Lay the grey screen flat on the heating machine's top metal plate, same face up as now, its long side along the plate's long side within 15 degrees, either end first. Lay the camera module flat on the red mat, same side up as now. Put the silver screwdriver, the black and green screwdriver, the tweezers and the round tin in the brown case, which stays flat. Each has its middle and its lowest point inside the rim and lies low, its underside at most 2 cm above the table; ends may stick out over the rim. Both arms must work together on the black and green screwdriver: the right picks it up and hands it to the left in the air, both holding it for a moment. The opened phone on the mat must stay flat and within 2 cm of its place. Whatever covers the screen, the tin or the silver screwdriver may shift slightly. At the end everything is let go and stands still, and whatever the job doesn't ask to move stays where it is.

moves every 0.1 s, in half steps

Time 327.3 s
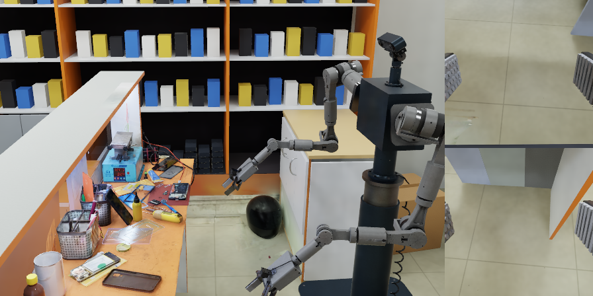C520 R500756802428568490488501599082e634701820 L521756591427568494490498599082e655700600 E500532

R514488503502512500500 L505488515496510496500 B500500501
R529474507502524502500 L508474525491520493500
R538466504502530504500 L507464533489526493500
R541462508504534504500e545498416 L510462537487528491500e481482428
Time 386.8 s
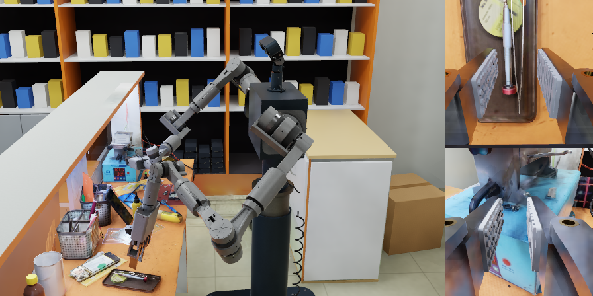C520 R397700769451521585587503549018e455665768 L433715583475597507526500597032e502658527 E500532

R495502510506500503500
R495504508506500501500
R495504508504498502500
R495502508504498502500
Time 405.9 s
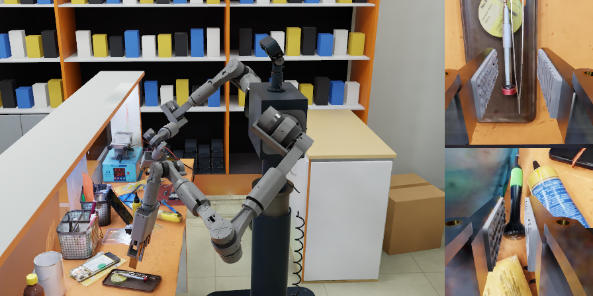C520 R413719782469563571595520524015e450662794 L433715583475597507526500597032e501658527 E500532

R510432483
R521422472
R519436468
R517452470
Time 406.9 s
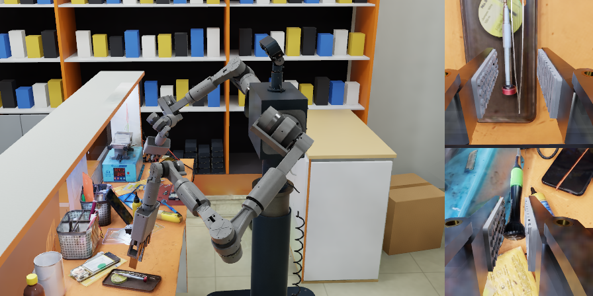C520 R418702775468563571595521524015e445654786 L433715583475597507526500597032e501658527 E500532

R491480393490468501500e488476440
R496458301484436502500e481448393
R522434239483414504500e484422356
R562416221487402507500e500402337
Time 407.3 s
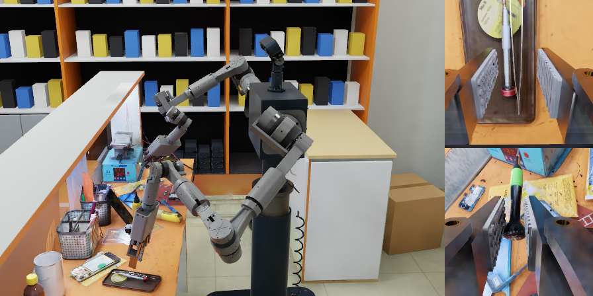C520 R421692731439568539571527565015e444643765 L433715583475597507526500596032e501658528 E500532

R596414246495400510500e518392341
R613428298505410513500e534396359
R605448360511428513500e540414387
R568470421507456509500e531446433
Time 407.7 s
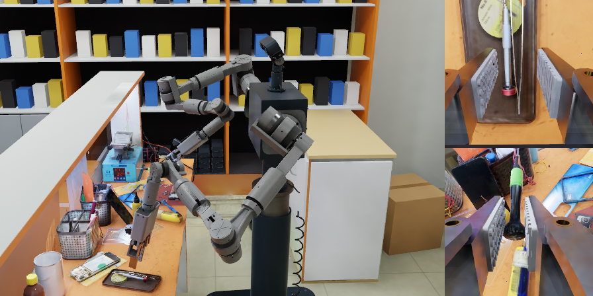C520 R442679692422563498519527594015e449624738 L433715583475597507526500597032e501658527 E500532

R525488472502484504500e513480475
R505496494
hold
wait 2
L495498514504500500500e493502507
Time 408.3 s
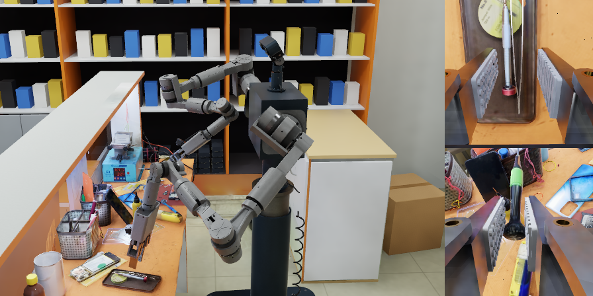C520 R444678690422562495515526595015e450622736 L433715583475597507526499597032e500658529 E500532

L477492552510496497500e467508531
L457480604517492494500e429510565
L443464655523492492500e401506596
L443444695527494489500e386494625
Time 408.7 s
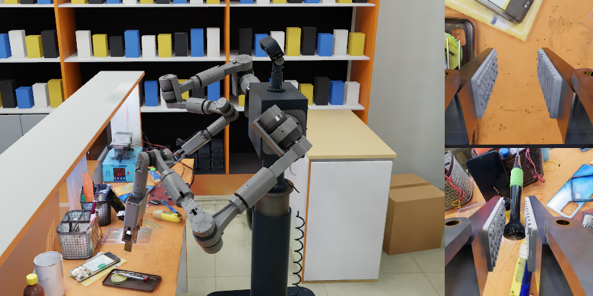C520 R444678690422562495515526595015e450622735 L424710608481596519519484597032e486658544 E500532

L454420728528496485500e377474652
L476402743524500482500e383452669
L506394742518504480500e401434676
L532392727510506481500e423422677
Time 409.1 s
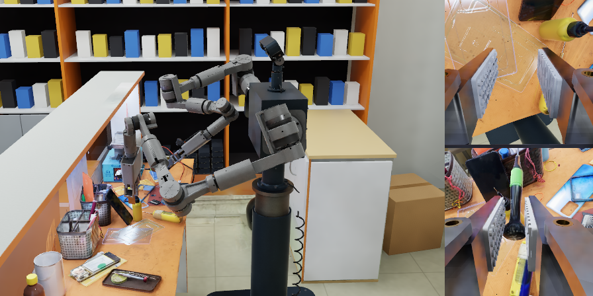C520 R444678690422562495515526595015e450622735 L422690658495594534513466593032e464649578 E500532

L551398700504508484500e449418663
L561416661499508488500e471424638
L556438616499506492500e487442601
L535464566498504496500e496464560
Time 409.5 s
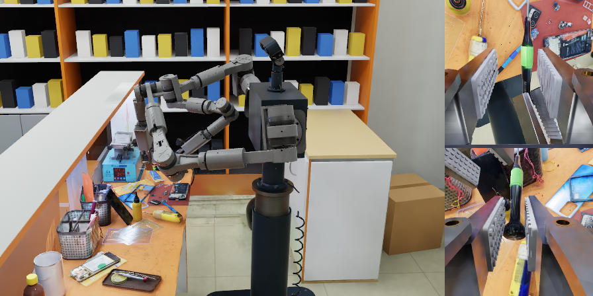C520 R444678690422562496516526595015e450622736 L434675688505594535515465593032e457635604 E500532

L514486524e500486522
L502496504
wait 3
L500508502
L498514504
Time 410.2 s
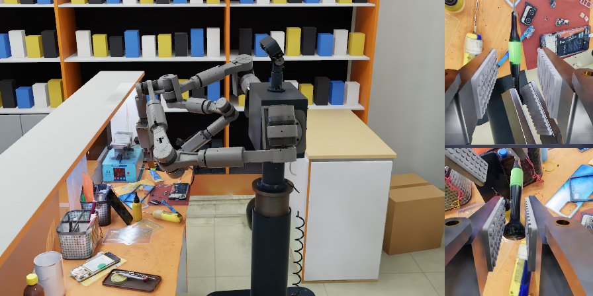C520 R444678690422562496516526595015e450622736 L434674690505594534515466593032e457634606 E500532

L498514502
L500514502
L500512502e497494488
L498508502e495490485
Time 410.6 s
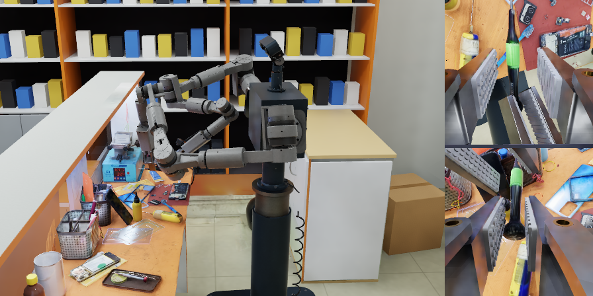C520 R444678690422562496516526595015e450622736 L435677691506594534515466593032e457634606 E500532

L496510498
L500510500
L500508502
L500508502
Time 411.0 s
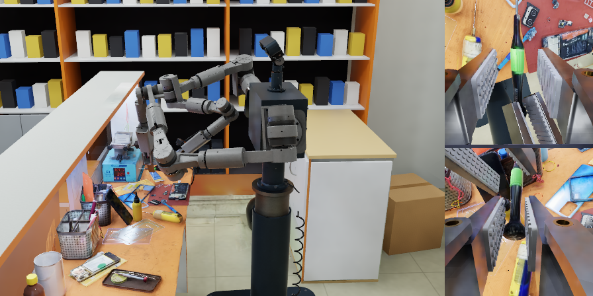C520 R444678690422562496516526595015e450622736 L434679691505594534515466593032e457634605 E500532

L500510502
L500510502e497492490
L500508502e495490487
L498508500
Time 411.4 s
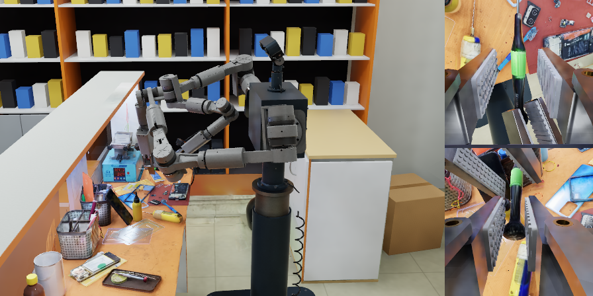C520 R444678690422562496516526595015e450622736 L434681691506594534515466593032e457634604 E500532

L500508502
L500508502
L500508504
L500506502
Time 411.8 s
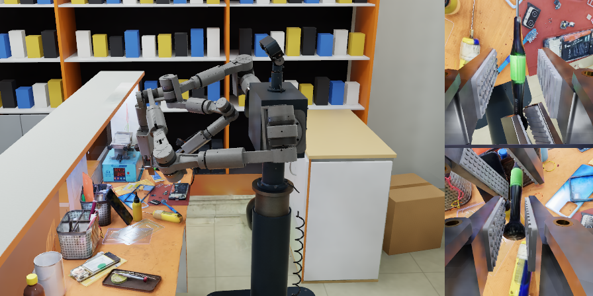C520 R444678690422562496516526595015e450622736 L434682692505594534515466593032e457634604 E500532

Le497492490
Le497492490
L498502498500500500495
L500502500502500500495
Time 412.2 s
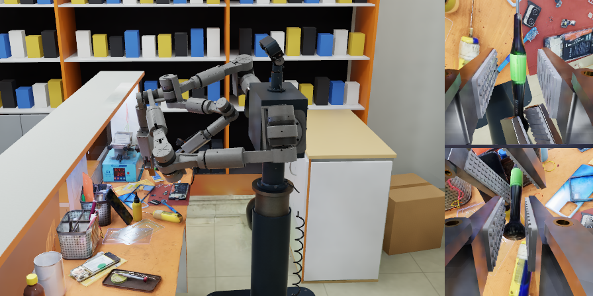C520 R444678690422562496516526595015e450622736 L434683692506594534515466593029e457633604 E500532

L500500500500500500495
L500500500500500500491
L500500500500500500495
L500502500500500500491
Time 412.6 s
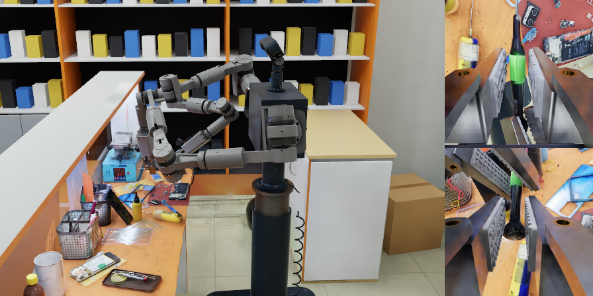C520 R444678690422562496516526595015e450622736 L434683692506594534515466593017e457633603 E500532

L500500500500500500492
L500500498500500500495
L500500500500500500494
L500500500500500500495
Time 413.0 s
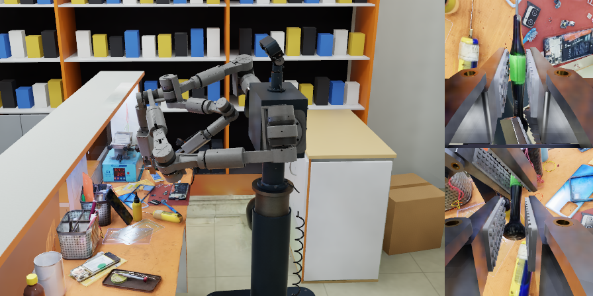C520 R444678690422562496516527595015e450622736 L434683692506594534515466593013e457633603 E500532

L500500500500500500495
L500502500500500500506
hold
hold
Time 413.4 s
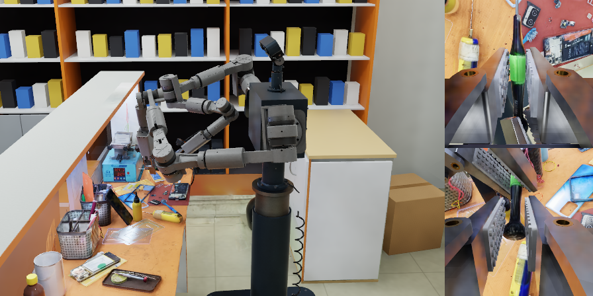C520 R444678690422562496516527595015e450622736 L434683692506594534515466593013e457633603 E500532

hold
R500500500500500500515
R500500500500500500515
R500500500500500500512
hold
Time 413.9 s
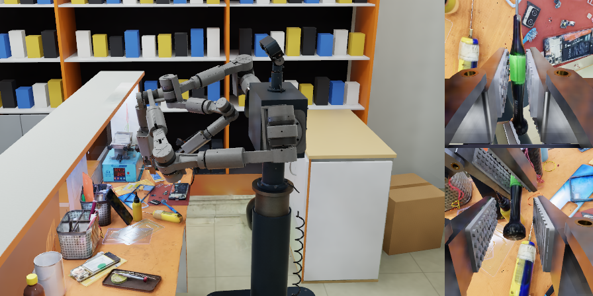C520 R444678690422562496516527595028e450622736 L434683692506594534515466593013e457633603 E500532

hold
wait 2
R512488501
R522474500
R526470499
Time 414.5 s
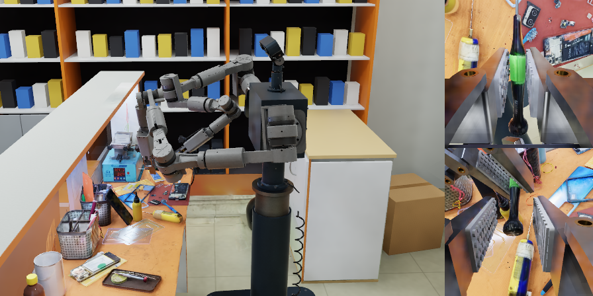C520 R447675691421562496516526595028e451621734 L434683692506594534515466593013e457633603 E500532

R526470499
R514482499e507478487
R504496498e503482494
hold
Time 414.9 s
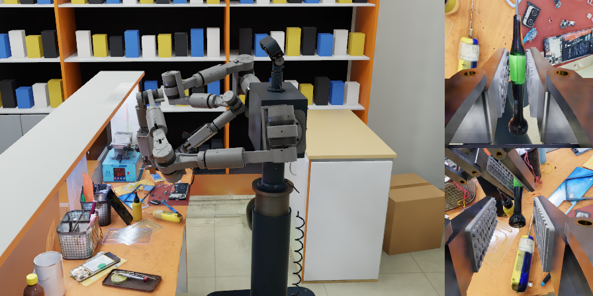C520 R450672691422562496516526595028e453618731 L434683692506594534515466593013e457633603 E500532

hold
hold
L491504485e499502488
L469518449500500504500e498508456
L444538398497498508500e501516416
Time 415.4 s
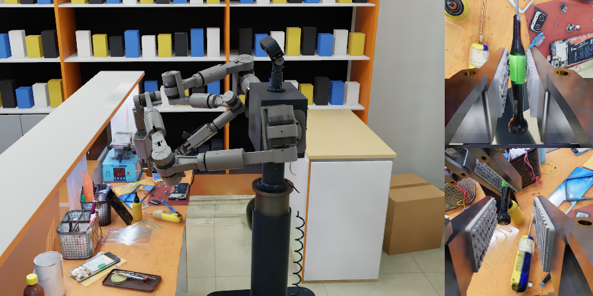C520 R450672691422562496516526595028e453618731 L430685685504594534517466592013e457634596 E500532

L429558344493498509500e509522376
L432574300489498511500e521522349
L447586266483498510500e539520331
L472590240479500508500e560512325
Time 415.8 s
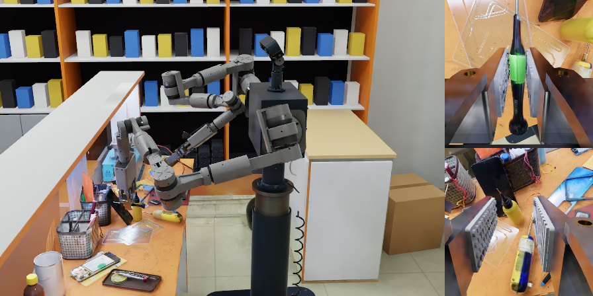C520 R450672691422562496516526595028e453618731 L417701641496597525520476595013e463638565 E500532

L503588233475504506500e578504329
L529580236474504501500e588492342
L552566264476504498500e592484367
L560550301478506498500e585478392
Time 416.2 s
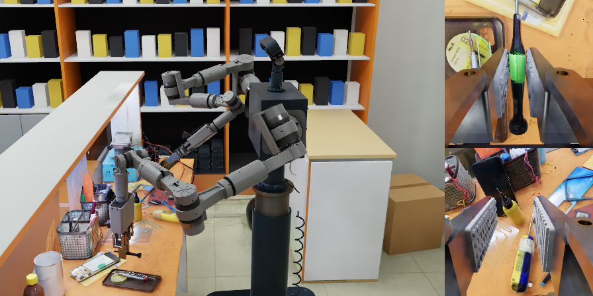C520 R450672691422562496516526595028e453618731 L424716589495600507525494597013e479636534 E500532

L555536351482504496500e566478424
L537518411490502497500e540484458
L516506465e516494484
L503502494
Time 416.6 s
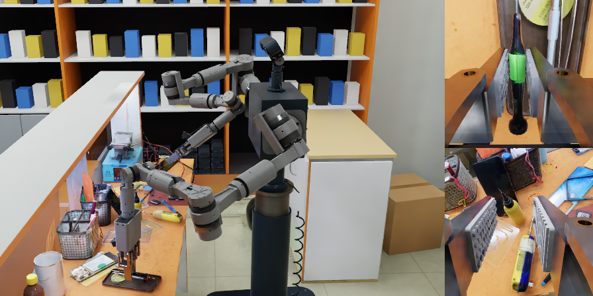C520 R450672690422562495515526595028e453618731 L430719572496600501526500596013e489633525 E500532

hold
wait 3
L498504500
L498508502
L498508502
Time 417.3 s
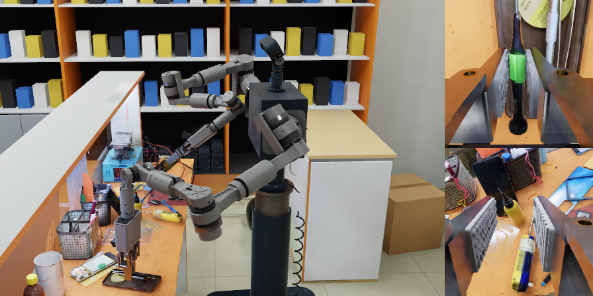C520 R450672690422562495515526595028e453618731 L430720573496600501527500596013e488634525 E500532

L500508502
L500508502
L498508502
L498508502
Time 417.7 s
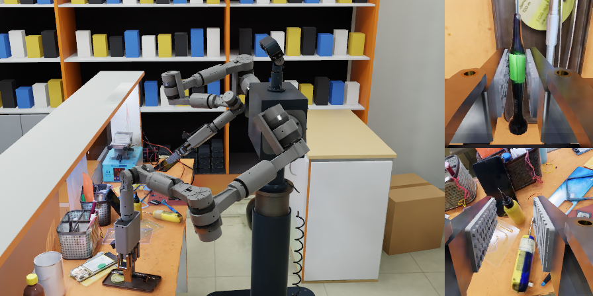C520 R450672690422562495515526595028e453618731 L430722573496600501527500596013e488635525 E500532

L500508502
L500510500
L500510500
L500510500
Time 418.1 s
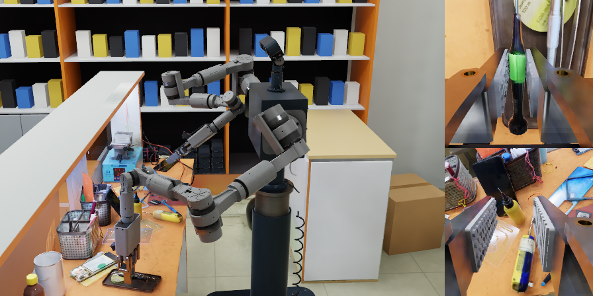C520 R450672690422562495515526595028e453618731 L429724573496600501527500596013e488636526 E500532

L500508500
L500508500
L500510500
L500510500
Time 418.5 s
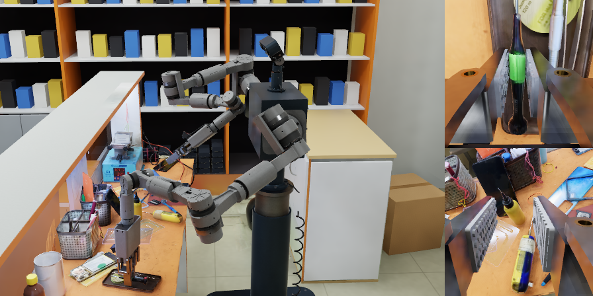C520 R450672690422562495515526595028e453618731 L429726573496600501527500596013e488636526 E500532

L500508500
L500504500
hold
hold
hold
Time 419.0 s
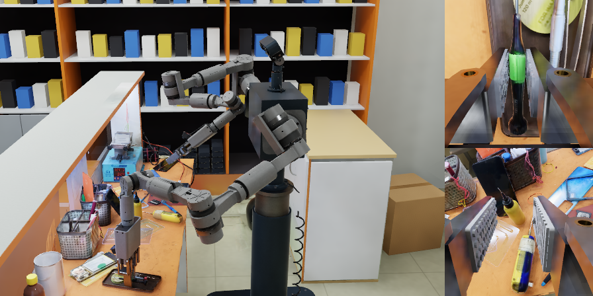C520 R450672690422562495515526595028e453618731 L429726573496600501527500596013e488637526 E500532

L500500500500500498514
L500500500498500498508
L500500502500500500505
hold
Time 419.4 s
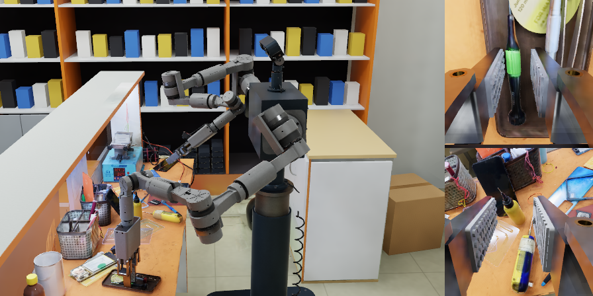C520 R450672690422562495515526595028e453618731 L430727574497600501527500596021e488637527 E500532

hold
hold
L500484500
L500468500
